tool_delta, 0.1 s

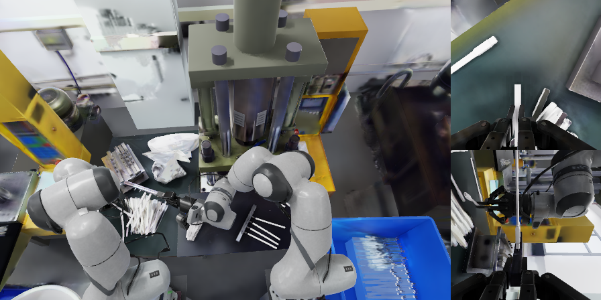R -318 1136 481, -93 2 36, -2 -100 1, 16. L -579 1283 489, 4 100 -2, 52 0 85, 8. Camera 1327, -2 85 53, 100 2 0

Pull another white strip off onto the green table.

R500500500500500500484 L495497494501499500492
